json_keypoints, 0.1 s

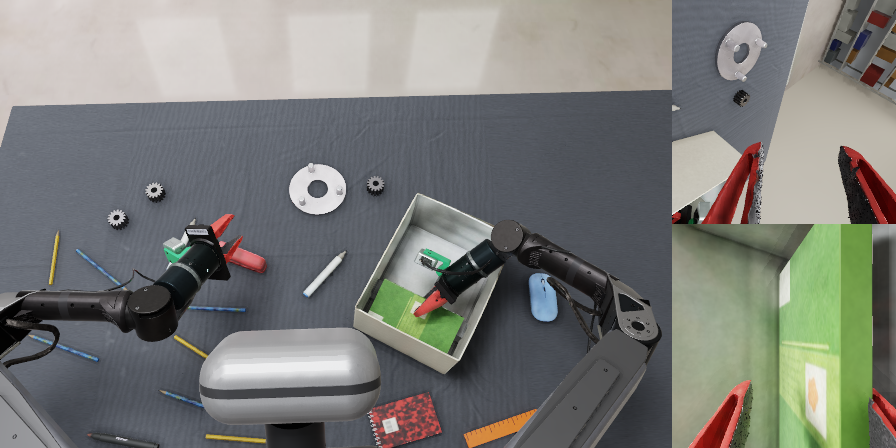R 356 -235 88, -36 72 -59, 56 -34 -75, 55. L 467 126 273, 79 -40 -46, 56 18 81, 38. Camera 27 -46 1208, 43 -2 -90, -5 -100 0
{"right": {"points": [399.1, -321.3, 159.6, 335.0, -222.1, 116.7, 377.0, -247.6, 60.2]}, "left": {"points": [371.6, 174.4, 328.7, 482.9, 131.2, 297.1, 450.1, 120.8, 249.8]}}

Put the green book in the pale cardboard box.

{"right": {"points": [397.1, -325.1, 162.2, 338.3, -227.7, 108.5, 385.6, -256.9, 57.2]}, "left": {"points": [371.6, 174.4, 328.8, 483.2, 131.2, 297.6, 449.8, 120.7, 249.5]}}
